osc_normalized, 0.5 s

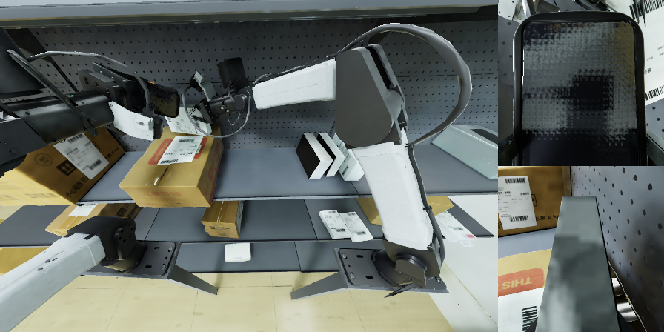R 387 218 213, 19 94 -29, 98 -20 -1, 27. L 259 272 308, 97 -20 -12, -3 40 -91, 71. Camera -79 3 417, 71 4 -70, 4 -100 -2

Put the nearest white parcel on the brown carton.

[0.000, -0.006, 0.007, 0.005, -0.005, 0.000, 0.76, 0.000, 0.000, 0.000, 0.002, -0.006, 0.003, -0.01]
